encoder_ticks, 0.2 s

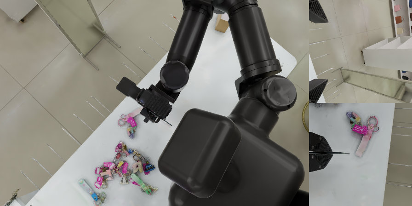R joints 83 -138 -74 -147 -169 -15 -80, 227 -58 117, 0 -1 -100, 1 -100 1, 3. L joints 5 34 47 -142 -18 80 -92, 374 438 252, 75 -31 -58, -39 -92 -1, 103. Camera 161 29 1007, 10 -13 -99, -81 -59 0
2994,479,1202,375,122,1880,1135,3,2100,2440,2582,431,1846,2957,1006,103

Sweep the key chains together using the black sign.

2985,531,1212,372,128,1924,1141,0,2100,2440,2582,431,1846,2957,1006,103
